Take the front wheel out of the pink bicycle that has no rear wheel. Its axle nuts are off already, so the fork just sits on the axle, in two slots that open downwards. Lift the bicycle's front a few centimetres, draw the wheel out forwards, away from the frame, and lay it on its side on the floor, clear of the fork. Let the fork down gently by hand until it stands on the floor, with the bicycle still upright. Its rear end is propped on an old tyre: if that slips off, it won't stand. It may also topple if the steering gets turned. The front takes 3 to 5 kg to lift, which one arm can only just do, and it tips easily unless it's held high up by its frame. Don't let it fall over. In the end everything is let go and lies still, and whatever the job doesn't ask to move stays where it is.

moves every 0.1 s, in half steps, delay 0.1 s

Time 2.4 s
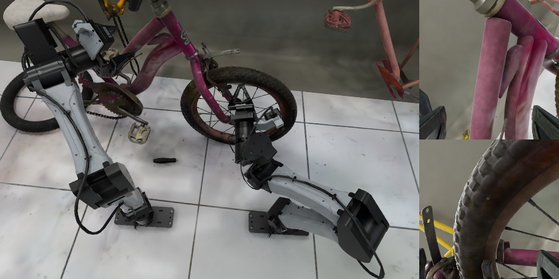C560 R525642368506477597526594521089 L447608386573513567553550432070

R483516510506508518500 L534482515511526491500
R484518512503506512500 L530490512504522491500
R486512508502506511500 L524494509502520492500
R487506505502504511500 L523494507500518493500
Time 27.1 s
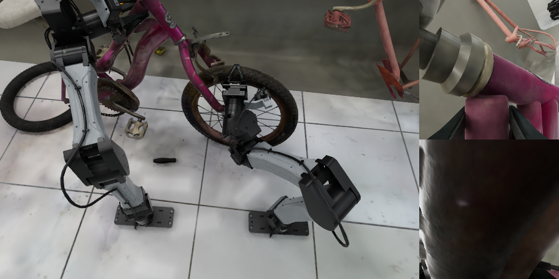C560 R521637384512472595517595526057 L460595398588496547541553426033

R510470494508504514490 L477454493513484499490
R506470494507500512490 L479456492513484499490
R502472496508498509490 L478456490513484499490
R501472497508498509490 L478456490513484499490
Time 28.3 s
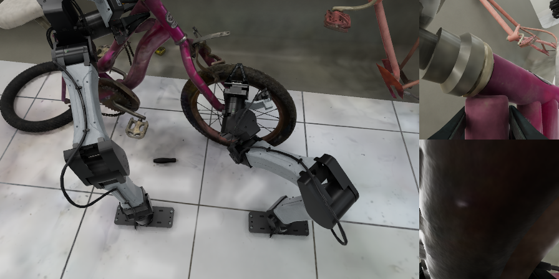C560 R523636385517471594512596527057 L460595399588497547542553426033

R496496498 L490492499
L490492499
L490492499
L490492499
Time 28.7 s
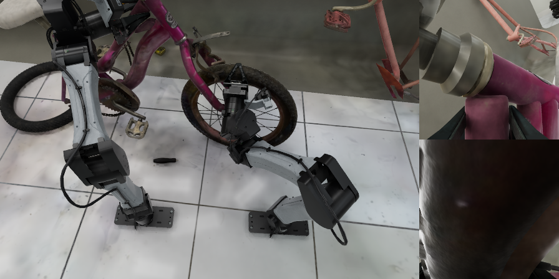C560 R522636385516471594514595527057 L460595399588497547542553426033

L490492499
L490492499
L490492499
R510496497 L490492499
R518496494 L490492499
R531494489 L490492499
R543496486 L490492499
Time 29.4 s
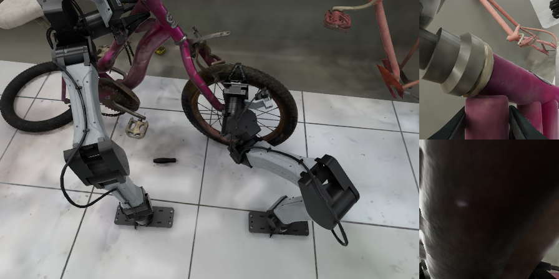C560 R523634384515470594514595528057 L460595399588497547542553426033

R565502480 L490492499
R580512474 L490492499
R596510466 L492492498
R610508463498512497490 L491492501
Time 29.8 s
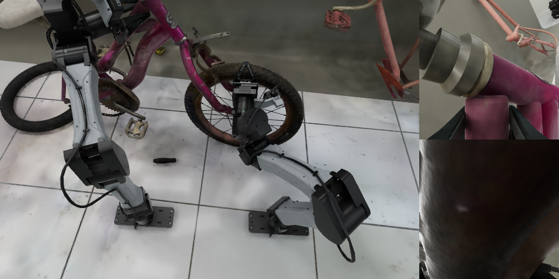C560 R530631382511470595511595529057 L460595399588497547541553426033

R593522468496506498490 L491490501
R568540478492498498490 L491490501
R561548485491494501490 L491492501
R563546484492492502490 L491490501
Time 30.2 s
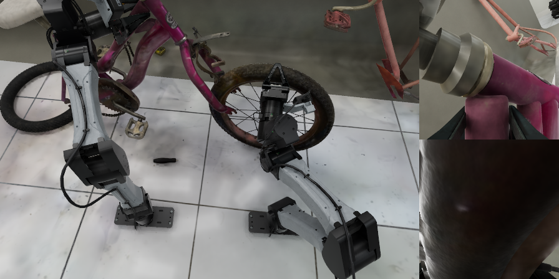C560 R548627375518467593515594530057 L460595399588497547541553426033

R561540485493492504490 L491490501
R565536485494494506490 L491490501
R567536488494494506490 L491492501
R563540493492492507490 L491490501
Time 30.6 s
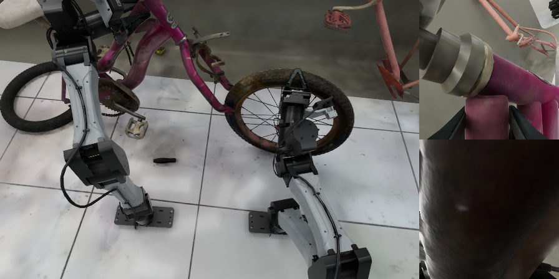C560 R562627370517467593515594530057 L460595399588497547541553426033

R567544500489494509490 L491490501
R570546505486494511490 L491490501
R568546509485494514490 L491490501
R571542518478498518490 L491490501
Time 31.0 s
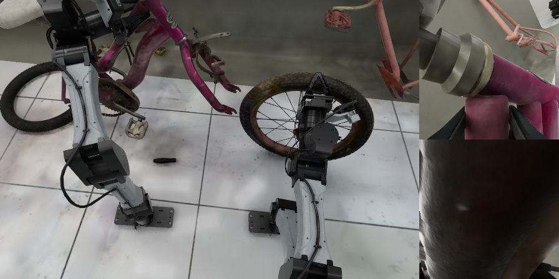C560 R575629367517472594515595526057 L460595399588497547541553426033

R575536532473502521490 L491490501
R578530538472506523490 L491490501
R582514537477510520490 L491490501
R587502537481514518490 L491490501
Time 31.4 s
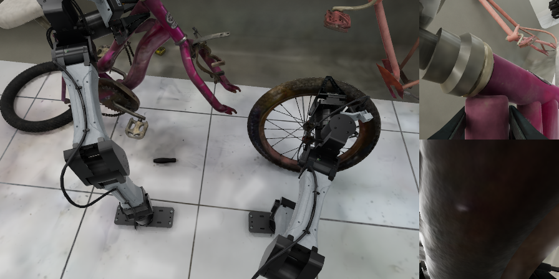C560 R584637372516491598506599508057 L460595399588497547541553426033

R588502539481516516490 L491490501
R591518539476520519490 L491490501
R597536538470524520490 L491490501
R588540534472524519490 L491490501
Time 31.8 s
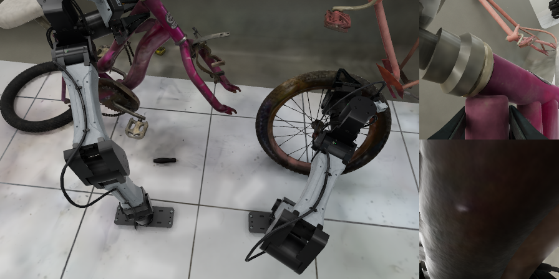C560 R593637377518503598500600497057 L460595399588497547541553426033

R588548532473524518490 L491490501
R590554531471526517490 L490490499
R586558528472526516490 L490490499
R583572527469528518490 L491490501
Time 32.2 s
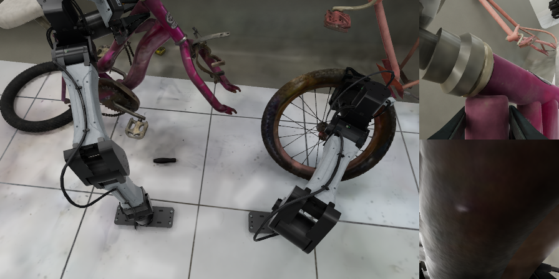C560 R603643384521520596491598481057 L460595399588497547541553426033

R583582527467528519490 L491490501
R581584524467530519490 L490490499
R577586524471530515490 L490490499
R569582519475528512490 L491490501
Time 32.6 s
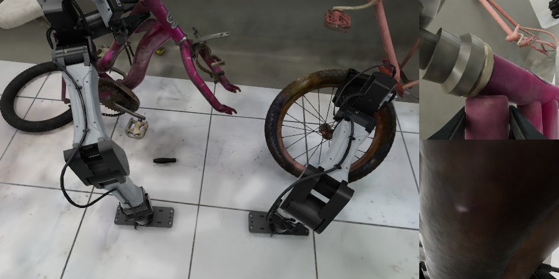C560 R610652389522534592484594469057 L460595399588497547541553426033

R560578516478526510490 L491490501
R554574512479524512490 L491490501
R546568508481522511490 L491490501
R542560505484522509490 L491490501
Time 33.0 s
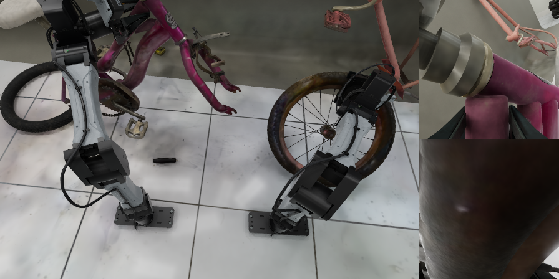C560 R614658393523539589482592464057 L460595399588497547541553426033

R538556501486522508490 L490490499
R536556502486522508490 L490490499
R535558500486522508490 L491490501
R537560499486522508490 L491490501
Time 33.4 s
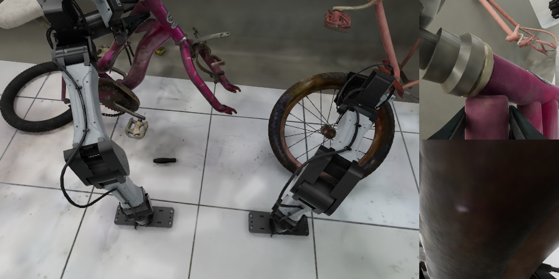C560 R615660395523541588481591463057 L460595399588497547541553426033

R535558500486520508490 L490490499
R531558498486520511490 L491490501
R529554494486520511490 L491490501
R528548493487520510490 L490490499
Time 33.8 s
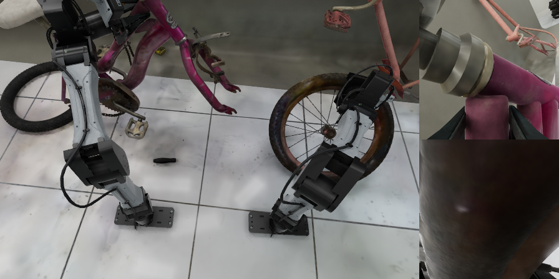C560 R616663396523542588481590462057 L460595399588497547541553426033

R528542493488520507490 L490490499
R528542493488520507490 L491490501
R525538492488520507490 L491490501
R520528491492516507490 L490490499
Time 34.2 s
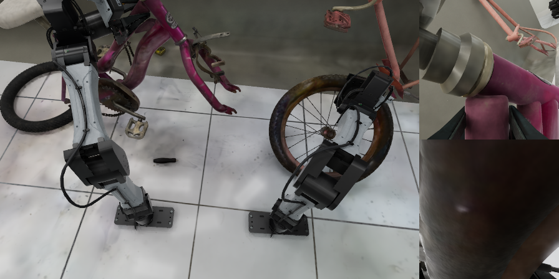C560 R618665396525544586479589460057 L460595399588497547541553426033

R512516493496512505490 L490490499
R507506496498506501490 L491490501
R501506497 L490490499
R499504498 L490490499
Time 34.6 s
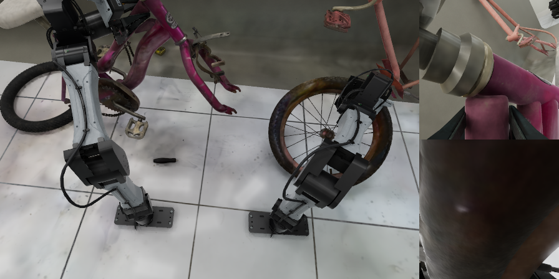C560 R620667395530547583475588460057 L460595399588497547541553426033

R497504499 L491490501
R497504499 L490490499
R497504499 L490490499
R502516508495498503490 L496494498
R507526517491500505490 L503498494503498501490
R516542530486500508490 L513506487505498504490
